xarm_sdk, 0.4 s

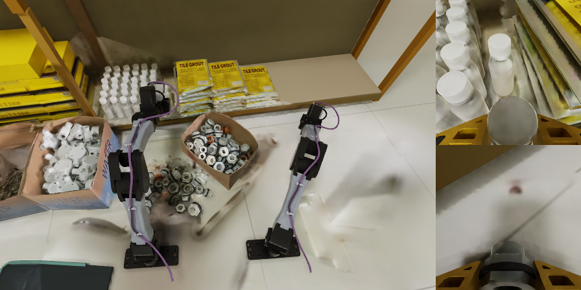R 597 -552 23, 63 -47 -62, -58 -82 3, 34. L 609 191 214, 87 -11 -48, -13 -99 0, 26. Camera -152 -10 968, 56 -4 -83, -6 -100 0
right.set_servo_cartesian([597.2, -552.3, 23.0, 177.1, -51.6, -33.0])
right.set_gripper_position(309)
left.set_servo_cartesian([608.6, 190.6, 213.6, 179.8, -61.4, -7.3])
left.set_gripper_position(238)

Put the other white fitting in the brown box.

right.set_servo_cartesian([593.7, -482.0, 86.7, 175.3, -52.8, -21.6])
right.set_gripper_position(0)
left.set_gripper_position(0)
